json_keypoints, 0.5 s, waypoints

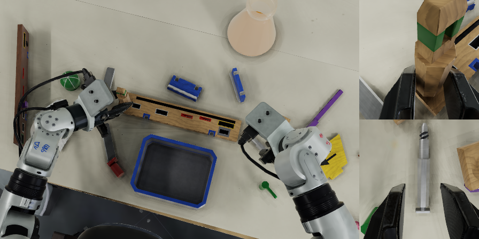R 306 -176 45, 14 22 -97, 83 -56 -1, 29. L 348 124 29, 59 -64 -50, -73 -68 0, 21. Camera 102 -44 918, 25 6 -97, 22 -98 0
{"right": {"points": [289.4, -202.2, 161.3, 285.5, -162.4, 45.5, 326.4, -190.1, 45.1]}, "left": {"points": [277.0, 200.5, 88.9, 332.7, 110.3, 29.1, 362.7, 138.0, 29.2]}}

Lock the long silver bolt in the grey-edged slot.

{"right": {"points": [289.3, -203.5, 161.5, 286.2, -163.4, 45.8, 326.6, -191.0, 45.5]}, "left": {"points": [266.0, 197.7, 89.1, 329.2, 114.7, 29.1, 343.9, 128.3, 29.1]}}
